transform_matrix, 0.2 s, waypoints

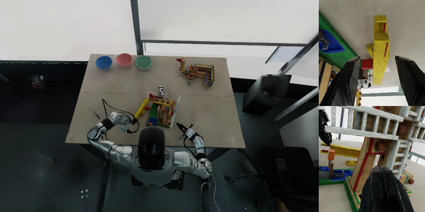R 254 -136 118, 61 77 19, 73 -64 25, 0. L 290 153 81, 42 -21 -88, 43 90 -1, 42. Camera -180 -18 1139, 48 0 -88, 4 -100 2
right matrix: -0.309 0.729 0.610 0.254 0.015 -0.638 0.770 -0.136 0.951 0.247 0.186 0.118; gripper: 0.000
left matrix: -0.795 0.434 0.424 0.290 0.377 0.901 -0.214 0.153 -0.474 -0.010 -0.880 0.081; gripper: 0.042

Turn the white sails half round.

right matrix: -0.299 0.735 0.609 0.252 0.015 -0.634 0.773 -0.133 0.954 0.241 0.178 0.115
left matrix: -0.795 0.432 0.425 0.291 0.378 0.902 -0.209 0.154 -0.474 -0.005 -0.881 0.078; gripper: 0.041
